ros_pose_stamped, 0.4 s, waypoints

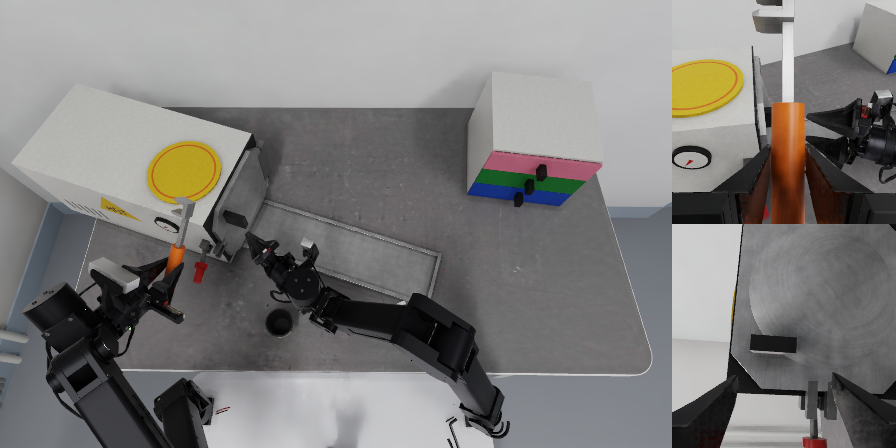R 330 183 172, 73 69 -4, 4 -11 -99, 65. L 228 291 312, 82 -42 -40, -45 -89 0, 22. Camera -3 3 982, 42 0 -91, 0 -100 0
right_pose: {position: {x: 0.3301, y: 0.1826, z: 0.1720}, orientation: {x: -0.678, y: 0.251, z: -0.306, w: 0.620}}
right_gripper: {position: 0.0647}
left_pose: {position: {x: 0.2277, y: 0.2914, z: 0.3120}, orientation: {x: 0.814, y: -0.194, z: 0.532, w: 0.129}}
left_gripper: {position: 0.0219}

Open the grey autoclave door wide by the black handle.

right_pose: {position: {x: 0.3371, y: 0.1755, z: 0.1801}, orientation: {x: -0.654, y: 0.282, z: -0.280, w: 0.644}}
right_gripper: {position: 0.0662}
left_pose: {position: {x: 0.2277, y: 0.2914, z: 0.3119}, orientation: {x: 0.815, y: -0.194, z: 0.531, w: 0.129}}
left_gripper: {position: 0.0000}
